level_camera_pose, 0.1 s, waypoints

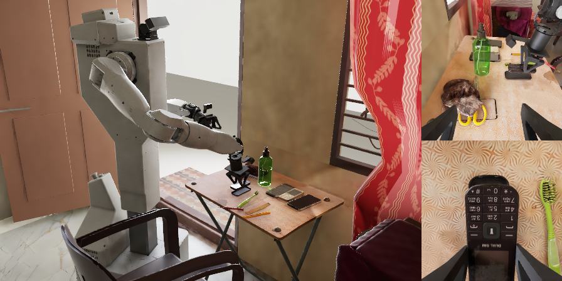R 135 837 1687, 15 98 14, 67 0 -74, 45. L 25 660 1995, 66 27 -70, -72 -1 -69, 62. Camera 889, 0 34 94, 100 0 0
R534709672515598514567500426045 L506665749566527430428499431062

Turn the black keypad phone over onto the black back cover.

R535713674515598514567500426035 L506665749566527430427499431062
